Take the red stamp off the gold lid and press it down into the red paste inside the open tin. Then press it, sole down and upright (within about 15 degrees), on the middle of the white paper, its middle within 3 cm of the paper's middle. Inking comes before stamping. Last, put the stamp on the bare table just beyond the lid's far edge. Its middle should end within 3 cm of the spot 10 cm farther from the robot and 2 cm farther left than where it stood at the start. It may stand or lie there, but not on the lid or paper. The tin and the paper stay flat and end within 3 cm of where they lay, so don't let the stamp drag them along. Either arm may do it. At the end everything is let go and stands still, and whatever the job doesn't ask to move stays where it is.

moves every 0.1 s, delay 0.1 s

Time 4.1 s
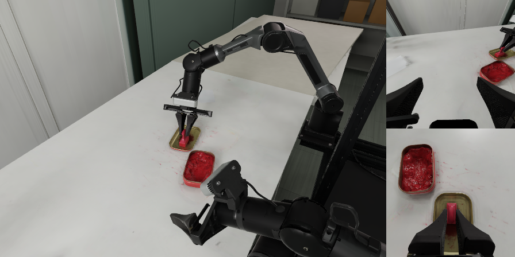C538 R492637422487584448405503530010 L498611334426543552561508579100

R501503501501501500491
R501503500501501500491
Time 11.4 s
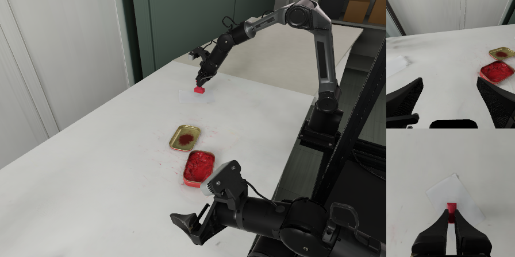C538 R506632496459588523550501586010 L498611334426543552561508579100

R494518505502500504491
R498510503502500504491
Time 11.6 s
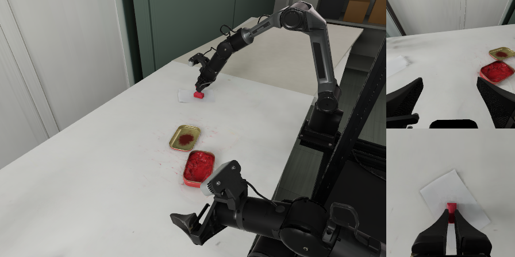C538 R505637498456587524550501586010 L498611334426543552561508579100

R504515499
R506514498
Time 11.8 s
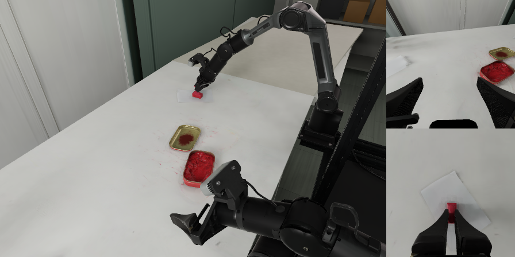C538 R504637498454585526550501586010 L498611334426543552561508579100

R506513498
R506512498498501497491
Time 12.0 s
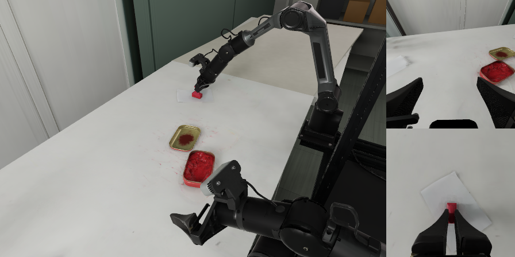C538 R504637498452584527550501586010 L498611334426543552561508579100

R506512498498501497491
R506512498498501497491
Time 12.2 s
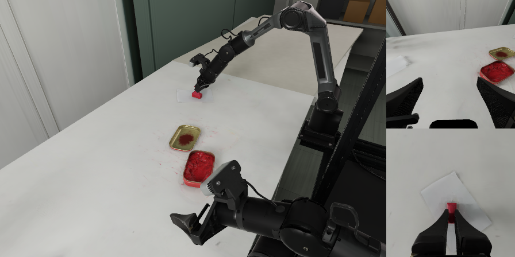C538 R504637498452584527550501586010 L498611334426543552561508579100

R506512498497500497491
R506498498498500497491
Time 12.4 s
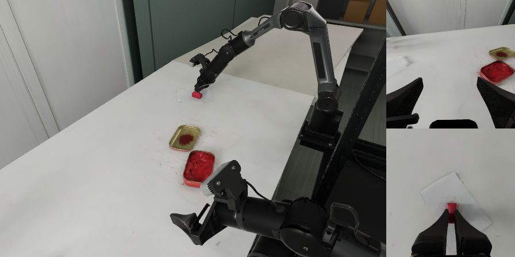C538 R504637498452584527550501586010 L498611334426543552561508579100

R506485498498500496491
R506473498498501496491
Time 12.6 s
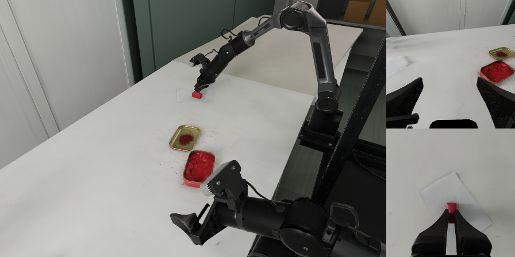C538 R504637498452584526550501586010 L498611334426543552561508579100

R504462499
R500465501
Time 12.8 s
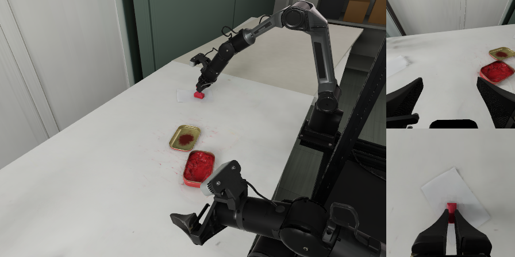C538 R507637496457587524551501586010 L498611334426543552561508579100

R494469504502500504491
R492475505503500505491
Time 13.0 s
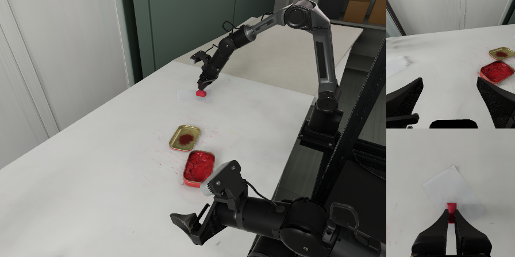C538 R508633496459589523551502586010 L498611334426543552561508579100

R492479505503500505491
R493479505503500505491
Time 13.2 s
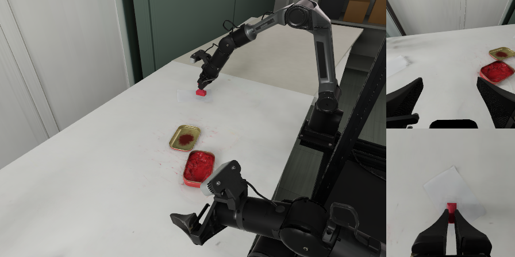C538 R508633496459589523551502586010 L498611334426543552561508579100

R492479505503500505491
R493483505502500504491
